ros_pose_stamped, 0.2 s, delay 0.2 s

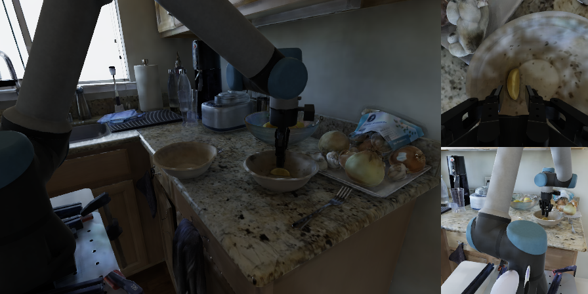R 615 -48 56, 0 0 -100, -80 -59 0, 32. Camera 108 -482 350, 52 77 -36, 82 -57 -4
pose: {position: {x: 0.6153, y: -0.0485, z: 0.0556}, orientation: {x: 0.893, y: -0.450, z: 0.001, w: 0.001}}
gripper: {position: 0.0319}

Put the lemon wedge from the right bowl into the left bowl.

pose: {position: {x: 0.6108, y: -0.0525, z: 0.0332}, orientation: {x: 0.893, y: -0.451, z: 0.000, w: 0.001}}
gripper: {position: 0.0321}
